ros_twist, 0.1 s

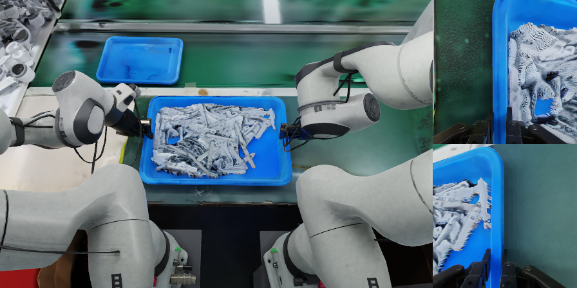R 385 -200 33, 28 37 -89, -1 -92 -39, 17. L 383 262 34, 10 -38 -92, 0 -92 38, 17. Camera -119 16 923, 47 1 -88, 1 -100 -1

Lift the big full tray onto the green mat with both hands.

right_twist: {linear: {x: 0.009, y: 0.005, z: 0.022}, angular: {x: 0.00, y: 0.00, z: 0.09}}
right_gripper: {position: 0.046}
left_twist: {linear: {x: 0.003, y: -0.001, z: 0.010}, angular: {x: 0.00, y: 0.00, z: 0.00}}
left_gripper: {position: 0.046}
